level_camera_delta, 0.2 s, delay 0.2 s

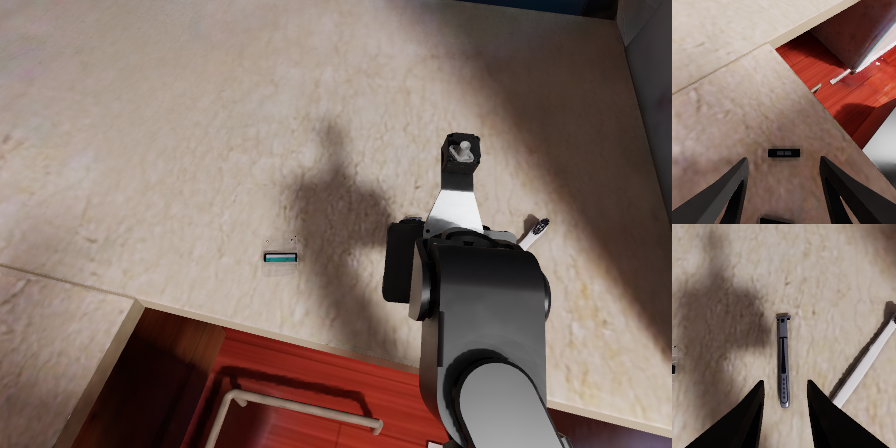R 93 373 220, 4 77 64, 100 2 -9, 33. L -369 377 60, 52 74 43, 65 -1 -76, 55. Camera 456, 0 83 56, 100 1 0

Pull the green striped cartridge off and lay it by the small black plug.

R504492502502499498501 L499497499500501501501
